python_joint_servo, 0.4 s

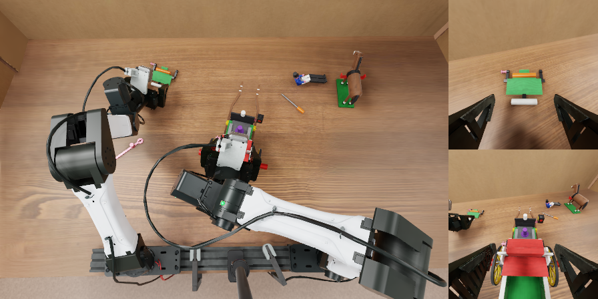R joints 67 95 64 -38 62 68, 272 0 188, 87 -21 -44, -24 -97 -1, 91. L joints 8 132 67 37 26 14, 558 260 40, 85 -32 -42, -35 -94 0, 92. Camera 59 26 791, 32 0 -95, -2 -100 0
right.servo_j([1.172, 1.666, 1.110, -0.662, 1.078, 1.187])
right.gripper.move(0.091)
left.servo_j([0.137, 2.307, 1.165, 0.654, 0.454, 0.238])
left.gripper.move(0.092)

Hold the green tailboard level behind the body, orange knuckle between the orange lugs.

right.servo_j([1.172, 1.671, 1.110, -0.662, 1.078, 1.187])
right.gripper.move(0.092)
left.servo_j([0.126, 2.353, 1.205, 0.672, 0.448, 0.226])
left.gripper.move(0.091)
